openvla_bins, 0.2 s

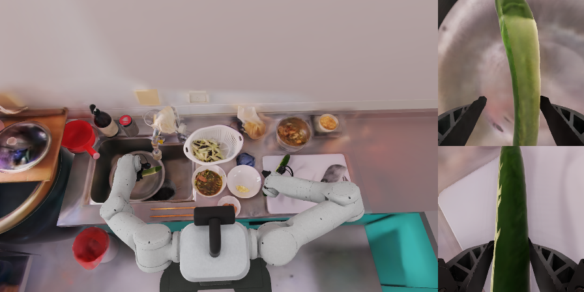R 304 166 1389, 22 -1 97, 83 53 -19, 39. L -469 144 1550, -9 21 97, 13 97 -20, 70. Camera 1537, 1 -45 -89

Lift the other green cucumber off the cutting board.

128 128 128 128 128 128 0 128 129 128 128 128 128 217
